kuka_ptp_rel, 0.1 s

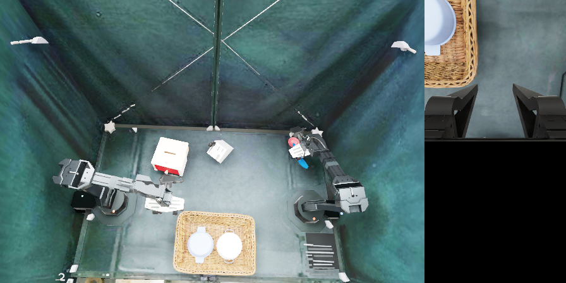R joints -84 -14 41 -1 64 -15, 247 -431 70, 0 0 -100, -40 92 0, 27. L joints -8 -13 23 -8 80 -96, -67 183 150, -13 0 -99, 0 100 0, 46. Camera -281 14 1317, 43 -1 -90, 4 -100 2

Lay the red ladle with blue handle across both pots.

R: PTP_REL {A1 2.06, A2 -1.04, A3 0.60, A4 0.02, A5 0.62, A6 1.17}
R: GRIP(0.0)
L: GRIP(47.0)
